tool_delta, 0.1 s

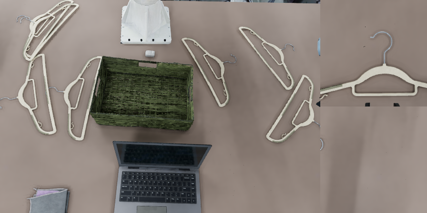R -839 617 459, -4 100 8, -98 -2 -21, 88. L 694 711 370, 0 100 0, -63 0 -77, 36. Camera 824, 5 91 42, 100 -5 0

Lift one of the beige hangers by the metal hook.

L505501506500500500499
